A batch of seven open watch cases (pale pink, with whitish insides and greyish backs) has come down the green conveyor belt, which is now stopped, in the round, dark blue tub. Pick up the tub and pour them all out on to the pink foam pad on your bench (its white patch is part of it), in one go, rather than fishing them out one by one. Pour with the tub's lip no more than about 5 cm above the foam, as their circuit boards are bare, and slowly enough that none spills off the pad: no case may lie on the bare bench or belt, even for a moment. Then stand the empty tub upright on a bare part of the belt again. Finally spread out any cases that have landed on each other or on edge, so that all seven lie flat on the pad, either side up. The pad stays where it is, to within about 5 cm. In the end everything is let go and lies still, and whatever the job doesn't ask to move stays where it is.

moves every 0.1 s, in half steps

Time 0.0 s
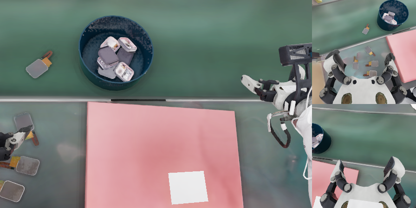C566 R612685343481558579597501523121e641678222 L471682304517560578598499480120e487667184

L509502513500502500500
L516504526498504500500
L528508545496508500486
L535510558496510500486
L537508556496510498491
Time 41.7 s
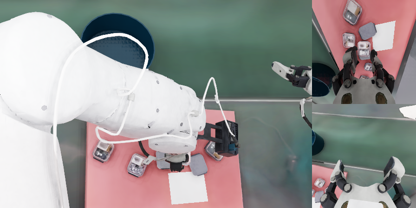C566 R629680351481558579597501523121e648677230 L566707295533594498496500400036e491590285

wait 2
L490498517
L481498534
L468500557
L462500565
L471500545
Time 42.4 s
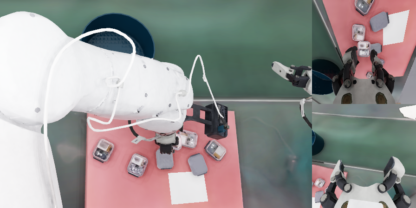C566 R629680351481558579597501523121e648677230 L560706305533594498495500400036e488591285

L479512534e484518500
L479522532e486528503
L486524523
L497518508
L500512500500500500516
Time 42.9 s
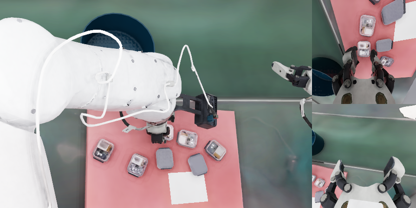C566 R629680351481558579597501523121e648677230 L557710310533594498495500400036e486594285

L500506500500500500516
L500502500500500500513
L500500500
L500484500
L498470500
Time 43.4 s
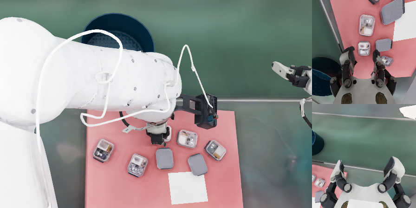C566 R629680351481558579597501523121e648677230 L557709309533595498495500400051e486594285

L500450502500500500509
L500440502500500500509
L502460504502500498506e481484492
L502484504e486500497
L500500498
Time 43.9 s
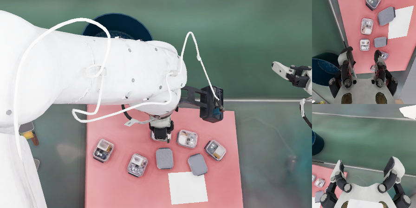C566 R629680351481558579597501523121e648677230 L557700310533594499496500400059e483589283

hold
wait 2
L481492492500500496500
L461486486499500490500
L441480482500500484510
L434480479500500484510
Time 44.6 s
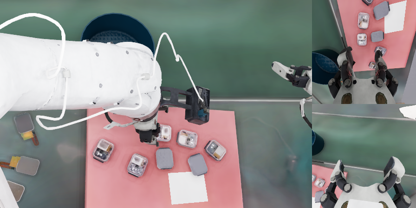C566 R629680351481558579597501523121e648677230 L551698308540592498495501400063e474588279

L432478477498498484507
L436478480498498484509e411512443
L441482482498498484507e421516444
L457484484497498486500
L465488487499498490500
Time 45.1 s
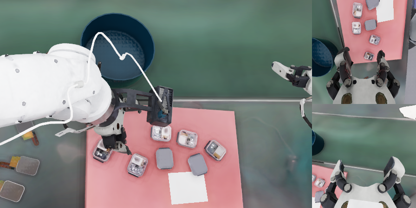C566 R629680351481558579597501523121e648677230 L536693303552585497495500400076e455589267

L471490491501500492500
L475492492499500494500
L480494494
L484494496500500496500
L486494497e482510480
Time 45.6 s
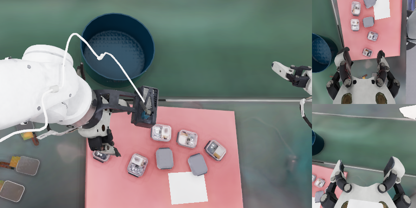C566 R629680351481558579597501523121e648677230 L530691301556582497495500400076e449589261

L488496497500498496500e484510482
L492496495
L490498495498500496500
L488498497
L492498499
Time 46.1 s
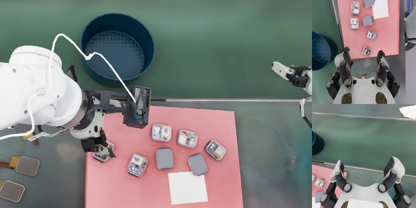C566 R629680351481558579597501523121e648677230 L527690300559581497495500400076e446591257

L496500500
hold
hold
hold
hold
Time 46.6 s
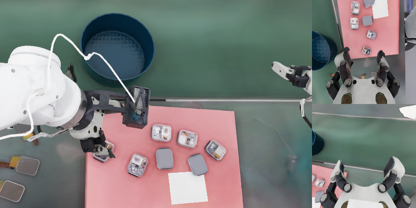C566 R629680351481558579597501523121e648677230 L527690300559581497495500400076e446591257

hold
hold
hold
hold
hold
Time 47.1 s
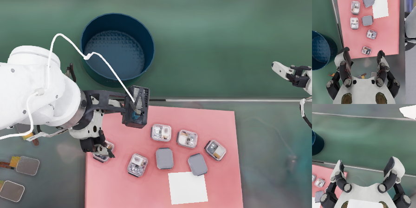C566 R629680351481558579597501523121e648677230 L527690300559581497495500400076e446591257

hold
hold
hold
hold
hold
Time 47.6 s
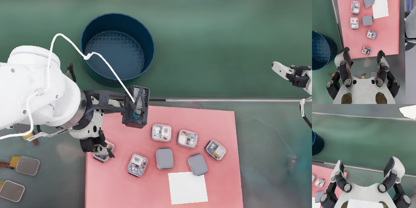C566 R629680351481558579597501523121e648677230 L527690300559581497495500400076e446591257

done
